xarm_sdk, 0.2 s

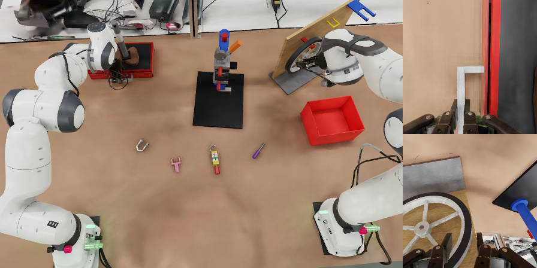R 607 -440 220, 50 42 -76, -47 86 18, 39. L 698 377 34, 0 0 -100, 100 -3 0, 11. Camera -164 24 1267, 41 -2 -91, -6 -100 -1
right.set_servo_cartesian([606.6, -439.8, 219.6, 166.8, 38.9, -159.9])
right.set_gripper_position(374)
left.set_servo_cartesian([698.2, 377.1, 33.6, 179.9, 0.1, 88.2])
left.set_gripper_position(111)

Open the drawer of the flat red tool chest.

right.set_servo_cartesian([606.6, -439.8, 219.7, 166.7, 38.8, -160.0])
right.set_gripper_position(367)
left.set_servo_cartesian([686.6, 377.3, 33.6, 180.0, 0.1, 88.2])
left.set_gripper_position(1)
